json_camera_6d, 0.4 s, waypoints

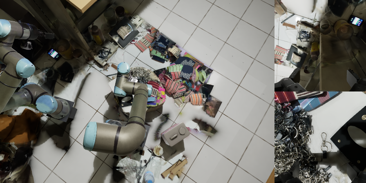R -78 -64 1332, 0 23 97, -51 84 -20, 88. L -523 -335 1025, 17 -24 96, -95 -30 9, 88. Camera 1349, 0 -24 -97
{"right": {"position": [-0.078, -0.064, 1.332], "rotation": [0.862, 0.493, -0.122, -0.508, 0.838, -0.200], "gripper": 0.088}, "left": {"position": [-0.523, -0.335, 1.025], "rotation": [-0.264, 0.923, 0.281, -0.950, -0.300, 0.091], "gripper": 0.088}}

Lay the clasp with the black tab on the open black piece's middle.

{"right": {"position": [-0.084, -0.055, 1.346], "rotation": [0.887, 0.448, -0.111, -0.461, 0.863, -0.206], "gripper": 0.088}, "left": {"position": [-0.523, -0.335, 1.025], "rotation": [-0.264, 0.923, 0.281, -0.950, -0.300, 0.091], "gripper": 0.088}}
